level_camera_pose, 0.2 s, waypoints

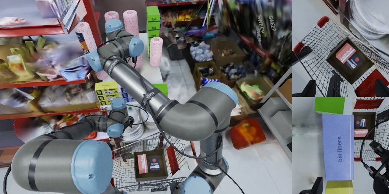R -151 619 651, 0 100 0, 12 0 -99, 78. L -159 941 476, 0 100 0, 61 0 79, 88. Camera 830, -2 77 64, 100 3 0
R462655413500600500512500401078 L460735369500600500561500579088

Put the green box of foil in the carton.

R481653412499600500512500401079 L472720372501600500554500584088
